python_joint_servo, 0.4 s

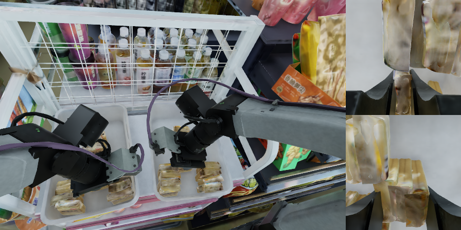R joints 24 90 51 -40 -19 -57, 242 -173 49, 4 37 -93, 99 -12 -1, 46. L joints -42 101 61 -37 16 48, 234 73 44, -2 -36 -93, -100 3 1, 14. Camera 61 -2 566, 54 -28 -80, -28 -95 15
right.servo_j([0.419, 1.579, 0.890, -0.690, -0.326, -0.991])
right.gripper.move(0.046)
left.servo_j([-0.724, 1.761, 1.073, -0.644, 0.287, 0.843])
left.gripper.move(0.014)

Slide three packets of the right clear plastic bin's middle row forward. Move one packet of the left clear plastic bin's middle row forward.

right.servo_j([0.422, 1.495, 1.123, -1.053, -0.325, -0.978])
right.gripper.move(0.030)
left.servo_j([-0.725, 1.681, 1.296, -0.994, 0.292, 0.841])
left.gripper.move(0.000)
